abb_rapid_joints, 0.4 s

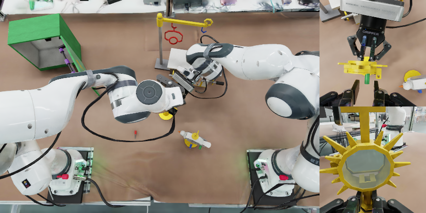R joints 43 35 -3 -111 74 104 -145, 277 14 110, -67 65 -36, 70 71 0, 17. L joints -53 -4 -14 -133 10 142 -42, 234 24 231, 21 -13 -97, -55 -84 -1, 26. Camera -38 26 1051, 32 2 -95, 0 -100 -2
T_ROB_R: MoveAbsJ [43.0,35.1,-3.3,-110.8,74.2,103.9,-145.3], vmax, fine, tool0;
T_ROB_R: g_MoveTo 17.0;
T_ROB_L: MoveAbsJ [-53.1,-3.5,-13.6,-133.5,9.6,141.7,-41.6], vmax, fine, tool0;
T_ROB_L: g_MoveTo 26.3;

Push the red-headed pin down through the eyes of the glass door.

T_ROB_R: g_MoveTo 0.1;
T_ROB_L: MoveAbsJ [-52.7,-9.4,-11.1,-134.7,-1.0,132.5,-37.1], vmax, fine, tool0;
T_ROB_L: g_MoveTo 26.1;
